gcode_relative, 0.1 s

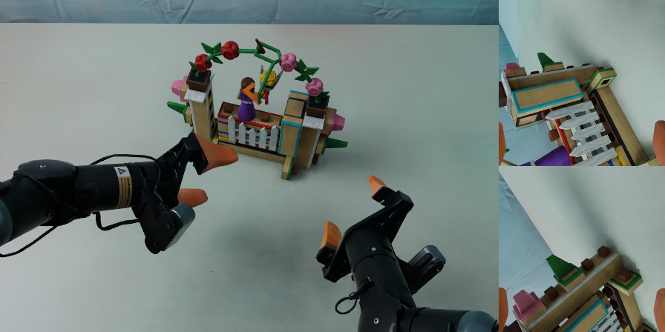R 237 -180 116, 86 -3 -50, -42 53 -74, 99. L 274 34 152, 34 -79 -51, -20 46 -86, 99. Camera -11 -3 706, 48 -3 -88, -2 -100 2

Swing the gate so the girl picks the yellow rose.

M2
